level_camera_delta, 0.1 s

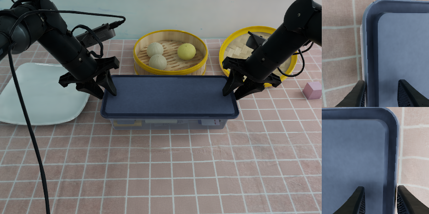R 173 442 469, -41 91 9, 91 41 3, 27. L -129 439 467, 41 91 11, 91 -41 -4, 28. Camera 526, 0 73 69, 100 0 0

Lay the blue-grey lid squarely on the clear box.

R498500501501499500530 L500503500499500500528
